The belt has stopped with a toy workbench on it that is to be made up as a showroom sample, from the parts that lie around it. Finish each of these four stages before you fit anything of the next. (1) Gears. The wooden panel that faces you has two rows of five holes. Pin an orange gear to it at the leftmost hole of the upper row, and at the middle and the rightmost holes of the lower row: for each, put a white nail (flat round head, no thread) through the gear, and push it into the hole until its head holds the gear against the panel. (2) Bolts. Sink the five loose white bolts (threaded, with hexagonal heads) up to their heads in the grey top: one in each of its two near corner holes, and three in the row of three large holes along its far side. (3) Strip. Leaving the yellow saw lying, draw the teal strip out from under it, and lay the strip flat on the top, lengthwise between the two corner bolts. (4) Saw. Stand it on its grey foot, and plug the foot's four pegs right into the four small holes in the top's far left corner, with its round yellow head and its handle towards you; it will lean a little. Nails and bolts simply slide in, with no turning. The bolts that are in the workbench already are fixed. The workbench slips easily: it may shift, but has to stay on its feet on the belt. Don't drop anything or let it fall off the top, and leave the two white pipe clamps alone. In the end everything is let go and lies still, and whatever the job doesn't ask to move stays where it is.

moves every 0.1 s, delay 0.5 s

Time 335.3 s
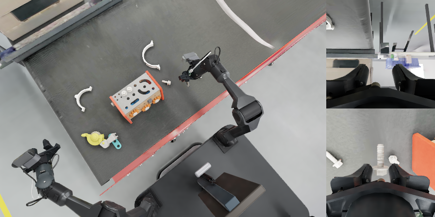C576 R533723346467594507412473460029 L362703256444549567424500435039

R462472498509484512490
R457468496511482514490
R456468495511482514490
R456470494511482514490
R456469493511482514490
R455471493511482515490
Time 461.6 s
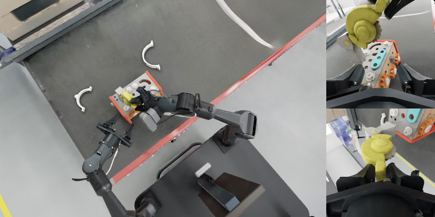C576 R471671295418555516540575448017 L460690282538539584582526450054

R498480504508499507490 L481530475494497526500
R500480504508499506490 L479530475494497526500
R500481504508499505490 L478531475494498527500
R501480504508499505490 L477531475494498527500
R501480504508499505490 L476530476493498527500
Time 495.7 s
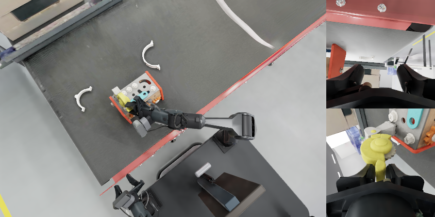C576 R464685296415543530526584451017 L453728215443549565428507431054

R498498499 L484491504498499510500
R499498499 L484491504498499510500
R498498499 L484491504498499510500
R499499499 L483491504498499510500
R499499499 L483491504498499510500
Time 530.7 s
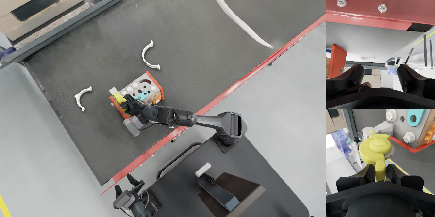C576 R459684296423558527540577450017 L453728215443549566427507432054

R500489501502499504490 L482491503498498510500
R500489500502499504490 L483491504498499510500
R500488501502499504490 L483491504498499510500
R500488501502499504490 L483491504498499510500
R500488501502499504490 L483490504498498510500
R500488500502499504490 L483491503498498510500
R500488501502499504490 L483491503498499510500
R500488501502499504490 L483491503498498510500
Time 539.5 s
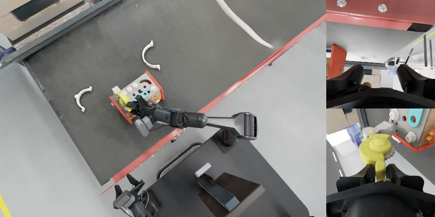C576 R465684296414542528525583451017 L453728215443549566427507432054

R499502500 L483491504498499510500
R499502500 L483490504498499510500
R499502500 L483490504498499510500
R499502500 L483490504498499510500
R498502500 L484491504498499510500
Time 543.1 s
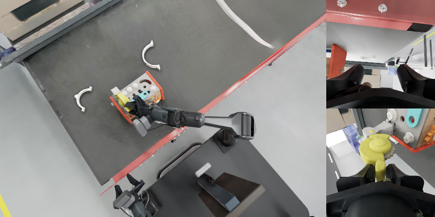C576 R463686296415546527529582450017 L453728215443549566427507432054

R498509500499500491490 L484490505498499510500
R500510499499500492490 L484490505498500510500
R502510498499500494490 L484490505497500511500
R503510499498501495490 L484491505498500510500
R503511499498501495490 L484490505498500510500
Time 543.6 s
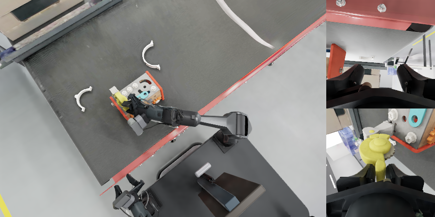C576 R460685296419552527534580450017 L453728215443549565428508431054

R504511499499501496490 L484491505498500510500
R504511499499501496490 L484491505497500510500
R504511498499501496490 L484490505497500510500
R504511498498501496490 L484490505498500511500
R504511499498501496490 L484491505498500510500
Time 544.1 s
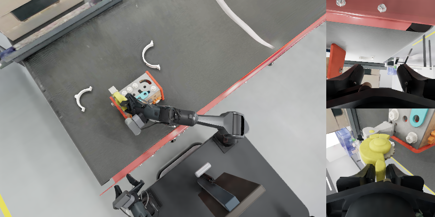C576 R459684297420554527537578450017 L453728215443549565428508431054

R504511499499501496490 L485490505498500510500
R504511499499501496490 L485491506498500510500
R504511498499500496490 L485491506497500510500
R504511498499500496490 L485491505497500510500
R504511498499501496490 L485491505497500511500
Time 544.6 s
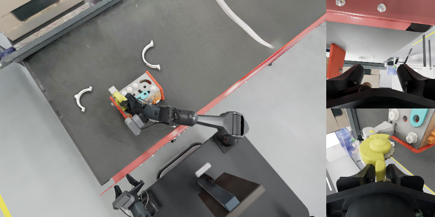C576 R459684297420554527537578450017 L452728215442549565428508431054

R503506499499501496490 L485491506497500510500
R503501499499501497490 L485491506498500510500
R503496500499500498490 L485490505498500510500
R502492499 L484490505498499510500
R502488500500500500490 L484491505498499510500
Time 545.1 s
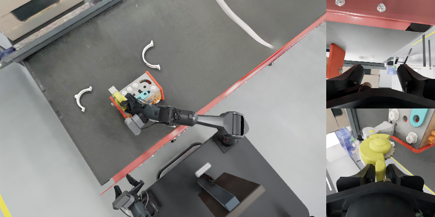C576 R459684297420554527537578450017 L452728215442549565428507431054

R502485501 L484491505498499510500
R503488501 L484490505498500510500
R503492500 L484491505498500510500
R504497500 L484491505498500510500
R503498500 L484490505498499510500
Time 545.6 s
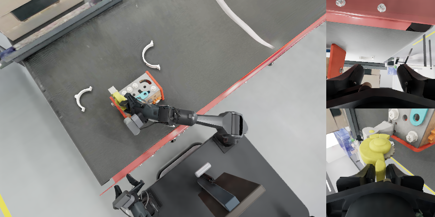C576 R459683296421555526537577449017 L452728215443549565428507431054

R503498500 L484490505498500510500
R503498500 L484490505498500510500
R504498500 L485491505498500510500
R504497500 L485491505497500510500
R504497500 L485491505497500510500
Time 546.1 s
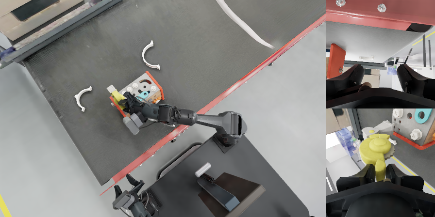C576 R458680297421555527536578449017 L452728215442549565428507431054

R504497500 L485491505497500511500
R504497500 L484491505497500511500
R504497500 L484491505497500510500
R503497500 L485491505498500510500
R503497500 L485491505498499510500
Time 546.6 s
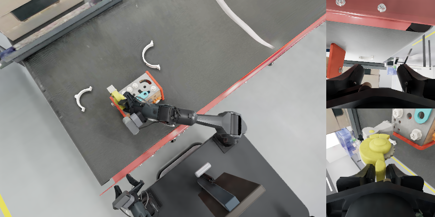C576 R458680297421555527537578449017 L452728215442549565428508431054

R502496500 L485491505498499510500
R502496500 L485490505498500510500
R502496500 L484490505498500510500
R502496500 L484491505498499510500
R502496500 L484491505498499510500
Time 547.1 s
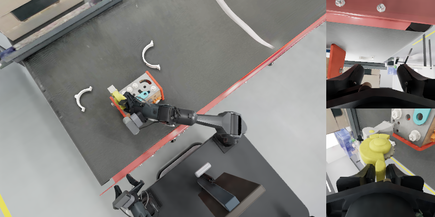C576 R459681297421556527538577449017 L452728215443549565428507431054

R505499499501500504490 L484490504498499510500
R508503498501500506490 L484490505498499510500
R509506497501500508490 L484490505498499510500
R507505497501500508490 L484491504498499510500
R505503497501500508490 L483490504498499510500
R504502497500500507490 L483491504498499510500
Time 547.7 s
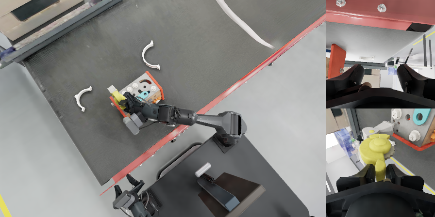C576 R459681297421556527538577449017 L453728215443549566427507432054

R504502496500499507490 L483490504498499510500
R504504496500499506490 L483490504498499510500
R503504496501499505490 L483490504498499510500
R501502497501500504490 L483491504498499510500
R499500497 L483491504498499510500
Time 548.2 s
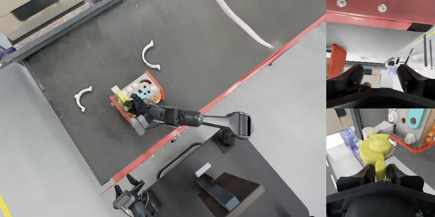C576 R463684297418550528531580450017 L453728215443549566427507432054

R498499497 L483490504498499510500
R498500497 L484490505498499510500
R499501497 L484490505498499510500
R499501497 L484490505498500510500
R498501497 L484491505498499510500
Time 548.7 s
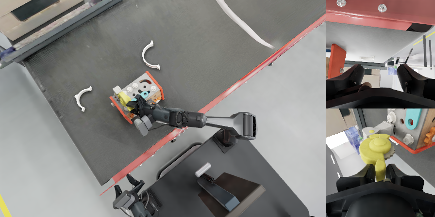C576 R465685296415545529526582449017 L453728215443549566428507431054

R498501497 L484490504498499510500
R498501497 L483490504498499510500
R498500497 L483491504498499510500
R498501497 L483490504498499510500
R498500497 L483490504498499510500
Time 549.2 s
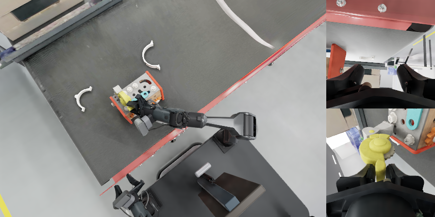C576 R465685297415544529525582449017 L453728215443549566428507431054

R498500497 L483490504498499510500
R498501497 L483491504498499510500
R498501497 L484490505498499510500
R498501497 L484490505498500510500
R498500497 L484490505497500511500
R498500497 L484490505498499510500
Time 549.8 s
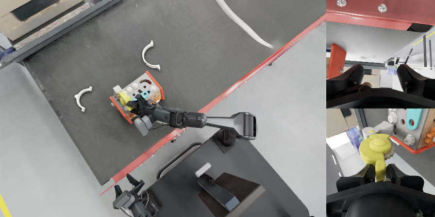C576 R465685297415544529525582449017 L453728215443549566428508431054

R498501497 L484491505498499510500
R499501498 L484491504498499510500
R499501498 L484490504498499510500
R499501498 L483490504498499510500
L483491504498499510500
R499501499 L483491504498499510500
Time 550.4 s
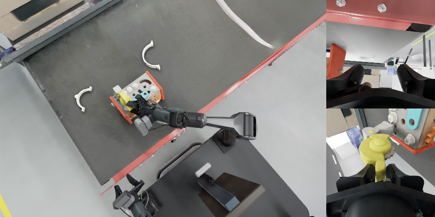C576 R465685297415544529525583450017 L453728215443549566428507431054

L483490504498499510500
R500501499 L483490504498499510500
L483490504498499510500
L483491504498499510500
L483490504498499510500
L484490505498499510500
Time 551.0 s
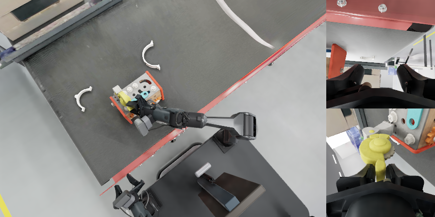C576 R465685296415544529525583450017 L453728215443549566427507432054

L484491505497500510500
L484490505497500511500
L484491505498500510500
L484490505498500510500
L484491505498499510500
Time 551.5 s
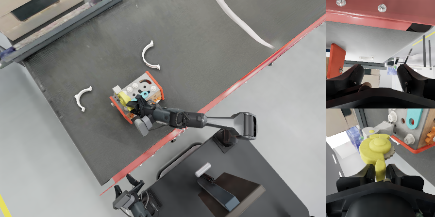C576 R465685296415543529525583450017 L453728215443549565428508431054

L484491505498499510500
L484490504497499510500
L484490504497499510500
L483491504498499510500
L483491504498499510500
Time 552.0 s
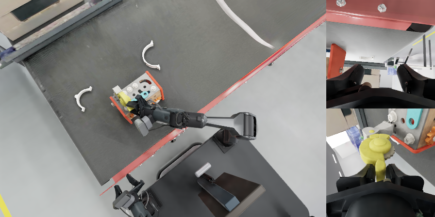C576 R465685296415543529525583450017 L453728215443549565428508431054

L483490504498499510500
L483490504498499510500
R499501499 L483491504498499510500
R499503498500499500490 L483490504498499510500
R499505497 L483490504498499510500
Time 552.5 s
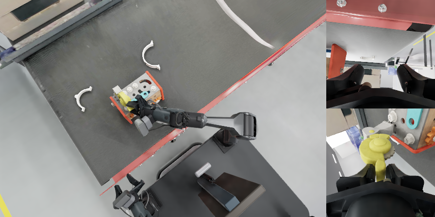C576 R465685296415543529525583450017 L453728215443549566427507432054

R499507497500498500490 L483490504498499510500
R501506498 L484490504498499510500
R502506498 L484491505498499510500
R501506499499500498490 L484491505498500510500
R499505500498501496490 L484490505498499510500
R497504502498501495490 L484490504498499510500
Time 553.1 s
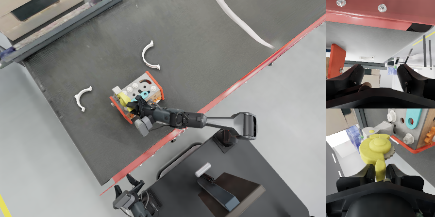C576 R465686296414543528526583451017 L453728215443549565428508431054

R495504502498501493490 L484491504498499510500
R493507502498501492490 L484491504498499510500
R492508501498501492490 L483490504498499510500
R492507501498501493490 L483490504498499510500
R493508501498501492490 L483491504498499510500
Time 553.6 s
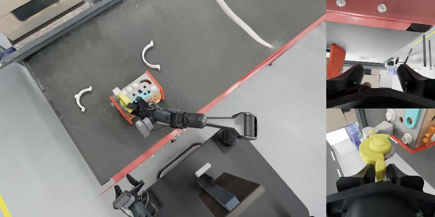C576 R465686295414543527527583452017 L453728215443549565428507431054

R493508501498501492490 L483491504498499510500
R493508501498501492490 L483490504498499510500
R493509501497501492490 L483490504498499510500
R494509500497501492490 L483490504498499510500
R496510500497500493490 L483491504498499510500
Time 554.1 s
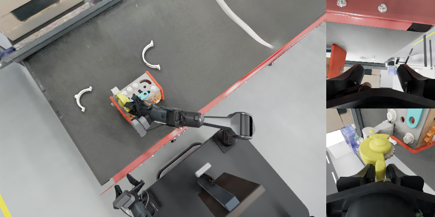C576 R463685296417549527532581451017 L453728215443549566427507432054

R498511499498500495490 L484490505498499510500
R499511499498500496490 L484490505498500510500
R499511499497501497490 L484490505497500511500
R499511499497501497490 L484491505498500510500
R499511499497501497490 L484490505498500510500
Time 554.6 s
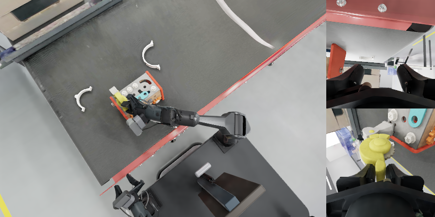C576 R460684296420554527537579451017 L453728215443549565428508431054

R499511499497501497490 L484490505498499510500
R499511499497501497490 L484491504497499510500
R499510499497501497490 L483491504497499511500
R500510499498501497490 L484490505498499511500
R500509499498501497490 L484490505498499510500
R500509499498501497490 L484491504498499510500
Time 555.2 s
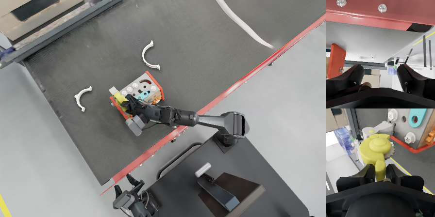C576 R460684296421555527538579452017 L453728215443549566428508431054

R501509500498501497490 L483491504498499510500
R501509500498501498490 L483491504498499510500
R501509500498501498490 L483491504498499510500
R501510500498501497490 L483491503498498510500
R501510499498501497490 L482491503498498510500
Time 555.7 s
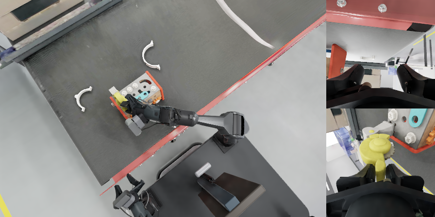C576 R460684296421555527539578451017 L453728215443549566427507432054

R501509499498501498490 L482491503498498510500
R501505500 L483491504498499510500
R501500500 L483491504498499510500
R501496500499500499490 L483491504498499510500
R501492500 L483490503498498510500
R501488500 L483490503498498510500
R500485499501500501490 L483491503498498510500
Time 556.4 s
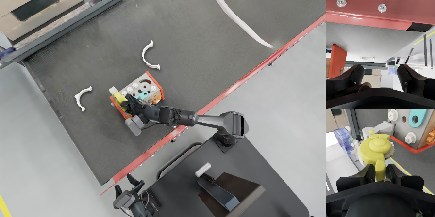C576 R460684296421555527539578451017 L453728215443549566427507432054

R501486499 L483491504498499510500
R501488500502499502490 L483491503498498509500
R501490501 L482491503498498509500
R501491501502499502490 L482491503498498509500
R501491500 L482491503498498509500
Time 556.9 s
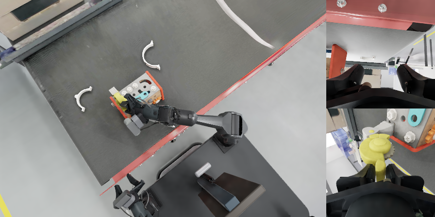C576 R459683296423558526540576449017 L453728215443549566427507432054

R501492500 L482491503498498510500
R501492500 L482491503498498510500
R501491501 L482491503498498510500
R501492501 L482491503498498510500
R501492500 L482491503498498510500
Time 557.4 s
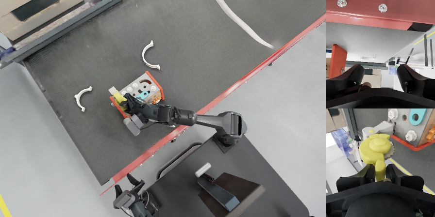C576 R459682296423558526540576449017 L453728215443549566427507432054

R501492500 L482491503498498510500
R501492500 L482491503498498510500
R501492501 L482491503498498509500
R501491501 L482491503498498509500
R501492500 L482491503498498509500
R501491500 L482491503498498509500
R501490500 L482491503498498510500
R501490501 L482491503498498510500
R501490500 L482491503498498510500
R501491500 L482491503498498510500
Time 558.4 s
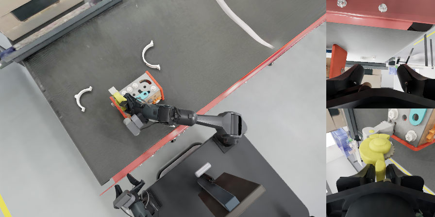C576 R459682296423558526540576450017 L453728215443549566427507432054

R501492500 L482491503498498510500
R501493501 L482491503498498510500
R501493501 L482491503498498510500
R501493500 L482491503498498509500
R501493500 L482491503498498509500
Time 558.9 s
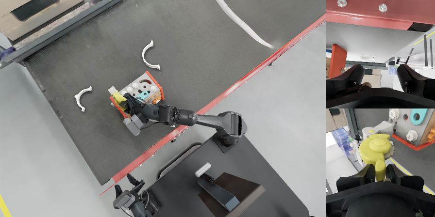C576 R459681296422557526540577450017 L453728215443549566427507432054

R501493500 L482491503498498509500
R501493500 L482491503498498509500
R501493500 L482491503498498510500
R501494500 L482491503498498510500
R501495501 L482491503498498510500
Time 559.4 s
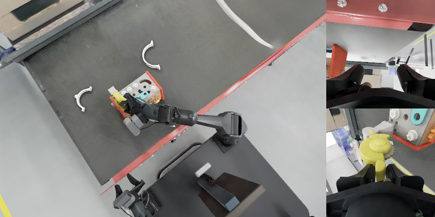C576 R459681296422557526540577450017 L453728215443549566427507432054

R501496501 L482491502498498510500
R501496500 L482491502498498509500
R501497500 L482491503498498509500
R501498500 L482491503498498510500
R501498501 L482491503498498510500
R501498500 L482491503498498510500
R501498500 L482491503498498510500
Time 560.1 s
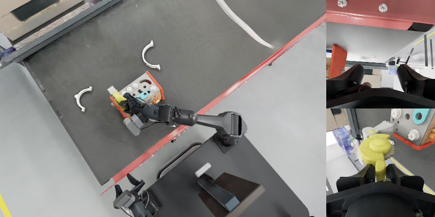C576 R459680296422557526540577451017 L453728215443549566427507432054

R501498500 L482491503498498510500
R501498501 L482491503498499510500
R501498500 L483491503498499510500
R501498500 L482491503498498510500
R501498500 L482491503498498510500
R501498501 L483491503498499510500
R501498500 L483491503498499510500
R504502500500501503490 L483491503498499510500
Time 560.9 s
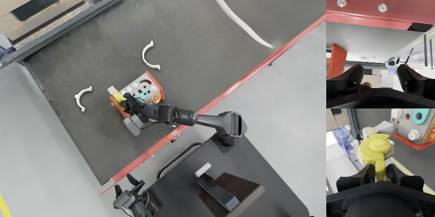C576 R459680296422556526540577451017 L453728215443549566427507432054

R507505500500501506490 L483491504498498510500
R508507500500501509490 L483490504498499510500
R507505500500501509490 L483491504498499510500
R505503499500500509490 L483491504498499510500
R505503499500500508490 L483491504498498510500
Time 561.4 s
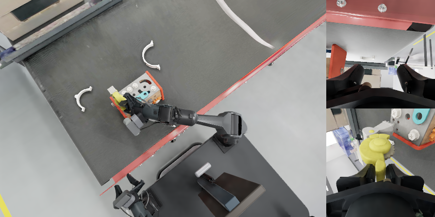C576 R459680296422557526540577451017 L453728215443549566427507432054

R504503499500500507490 L483491504498498510500
R504504499500501507490 L483491504498499510500
R503503500500501506490 L483490503498498510500
R501502500500500504490 L483491503498498509500
L482491503498498510500
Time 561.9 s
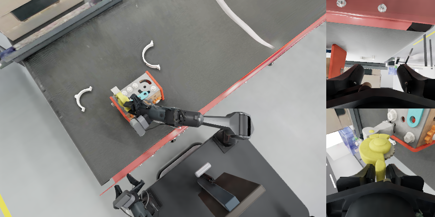C576 R463684296418550527533580450017 L453728215443549566427507432054

L483491503498498510500
L483491503498498510500
L483491503498498509500
L482491503498498509500
L482491503498498509500
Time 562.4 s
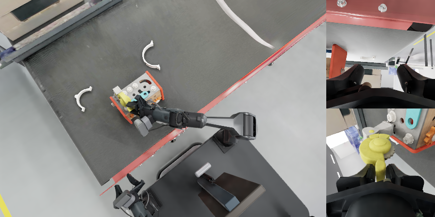C576 R465685296415545528527582450017 L453728215443549566427507432054

L482491503498498510500
L482491503498498509500
L482491502498498509500
L482491502498498509500
L482491502498498510500
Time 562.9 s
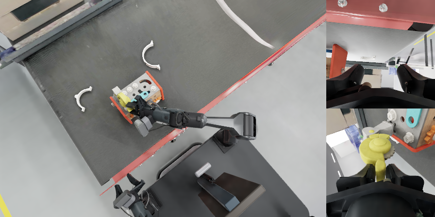C576 R465685296414544527526583450017 L453728215443549566427507432054

L482491503498498510500
L482491503498498510500
L482491503498499510500
R500502500 L482491503498498510500
R501504500 L482491503498498510500
R502505500 L483491503498499510500
